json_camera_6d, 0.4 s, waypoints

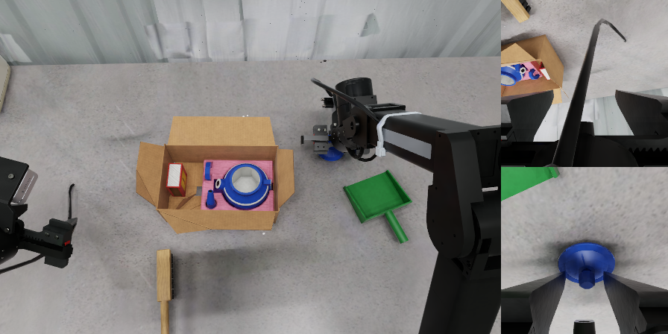R 188 -51 793, -2 6 100, -100 -1 -2, 43. L -297 73 508, 11 -18 98, -97 -24 7, 78. Camera 740, 1 -39 -92
{"right": {"position": [0.188, -0.051, 0.793], "rotation": [-0.005, 0.998, -0.062, -1.000, -0.007, -0.020], "gripper": 0.043}, "left": {"position": [-0.297, 0.073, 0.508], "rotation": [-0.226, 0.953, 0.203, -0.968, -0.244, 0.065], "gripper": 0.078}}

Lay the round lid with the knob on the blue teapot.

{"right": {"position": [0.188, -0.051, 0.793], "rotation": [-0.006, 0.998, -0.059, -1.000, -0.007, -0.020], "gripper": 0.000}, "left": {"position": [-0.333, 0.084, 0.490], "rotation": [-0.058, 0.974, 0.219, -0.998, -0.063, 0.012], "gripper": 0.079}}
